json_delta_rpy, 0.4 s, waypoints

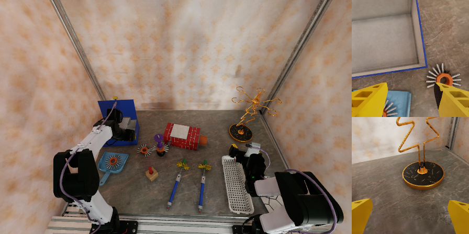R 368 -316 109, 96 -12 -25, -16 -98 -13, 93. L 418 330 126, 47 -4 -88, -5 -100 2, 57. Camera -86 24 823, 69 3 -72, 4 -100 -1

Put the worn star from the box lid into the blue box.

{"right": {"position": {"x": 0.1, "y": -0.1, "z": 0.2}}, "left": {"position": {"x": -27.6, "y": -35.3, "z": -31.2}, "rotation": {"roll": 1.6, "pitch": 6.1, "yaw": -3.7}, "grip": 0.67}}
